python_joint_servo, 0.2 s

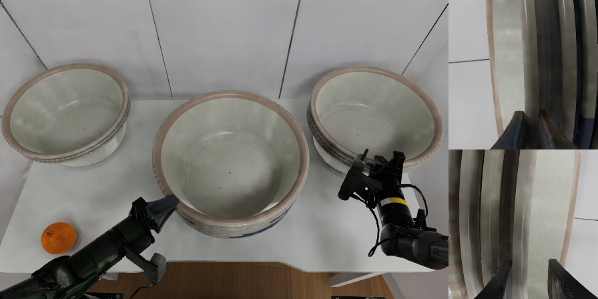R joints -12 87 -12 0 -49 -89, 338 -368 180, 91 -20 -36, 35 -8 93, 19. L joints -44 48 -6 3 -26 89, 199 117 244, 72 -65 -24, -17 16 -97, 8. Camera -5 -2 804, 51 2 -86, 2 -100 -1
right.servo_j([-0.211, 1.514, -0.211, -0.004, -0.850, -1.545])
right.gripper.move(0.019)
left.servo_j([-0.770, 0.845, -0.101, 0.052, -0.447, 1.558])
left.gripper.move(0.008)

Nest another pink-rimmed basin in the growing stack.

right.gripper.move(0.018)
left.servo_j([-0.769, 0.845, -0.101, 0.055, -0.447, 1.553])
left.gripper.move(0.000)
